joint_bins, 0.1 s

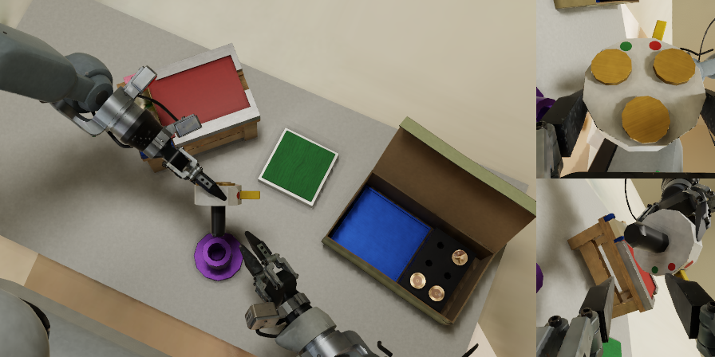R joints -11 40 -108 90 -21 5 61, 286 -73 210, 49 85 -17, 43 -7 90, 44. L joints -15 -59 118 -74 -130 16 57, 339 2 233, -21 -92 -34, -15 -31 94, 78. Camera 140 -180 1380, 22 10 -97, 41 -91 0

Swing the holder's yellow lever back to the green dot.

137 119 130 140 145 132 95 91 122 130 130 113 138 107 109 95
